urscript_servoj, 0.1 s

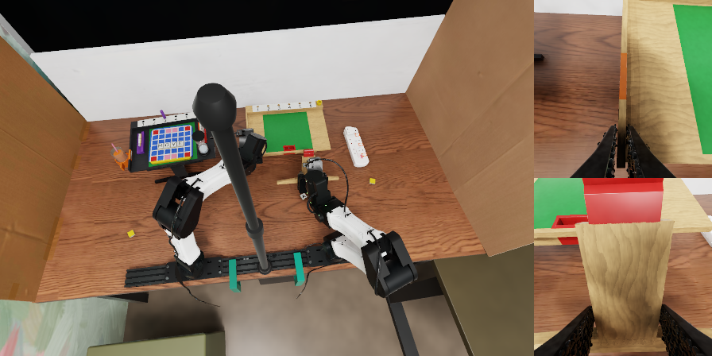R joints 20 53 14 10 19 11, 295 -200 122, 88 -3 -47, -3 -100 1, 50. L joints -39 101 69 -14 -27 -27, 408 20 149, 76 -2 -65, -2 -100 0, 6. Camera -194 -10 1011, 48 -3 -88, -10 -99 -2
servoj([0.3483, 0.9333, 0.2504, 0.1690, 0.3292, 0.1927]) # right
rq_move(122) # right
servoj([-0.6876, 1.7592, 1.1964, -0.2475, -0.4794, -0.4710]) # left
rq_move(239) # left

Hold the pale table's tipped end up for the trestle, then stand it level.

rq_move(155) # right
servoj([-0.6424, 1.8137, 1.3970, -0.4516, -0.4119, -0.4688]) # left
rq_move(255) # left
